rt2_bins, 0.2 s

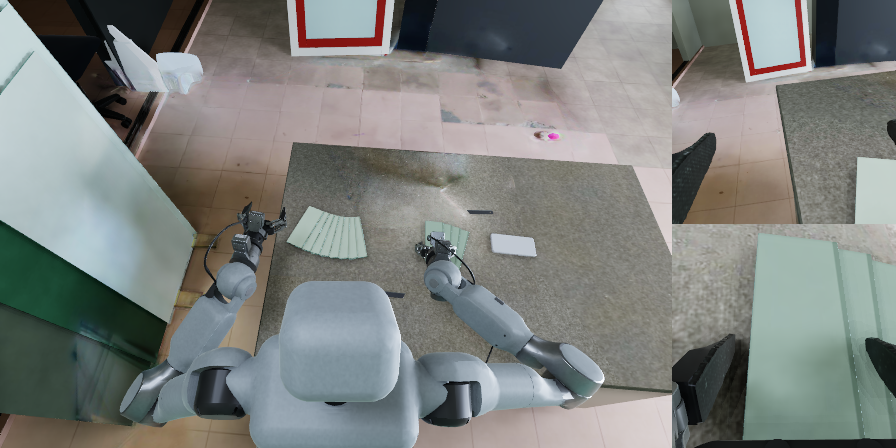R 513 -342 17, 70 -20 -69, -12 -98 16, 85. L 545 214 187, 96 -14 -25, -14 -99 -1, 100. Camera -100 9 1149, 52 -1 -86, 2 -100 2

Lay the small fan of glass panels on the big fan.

0 128 128 126 127 128 128 42 128 128 128 128 128 128 0
